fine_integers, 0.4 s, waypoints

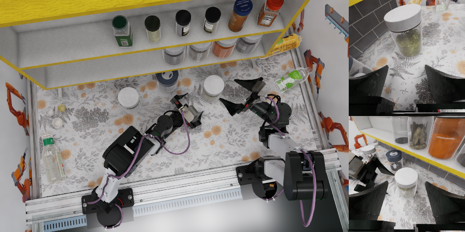R 312 -221 155, 74 67 4, 67 -74 -5, 92. L 317 -94 35, 54 -84 -10, -84 -51 -20, 94. Camera 36 42 1130, 22 -4 -98, -18 -98 0
31183,-22082,15533,-17569,-6240,-17924,9163,31682,-9370,3510,16530,-11333,16731,9371

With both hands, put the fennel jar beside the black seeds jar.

30746,-22107,11705,-18299,-6337,-16996,9082,31828,-11239,5382,15290,-10597,16771,9332
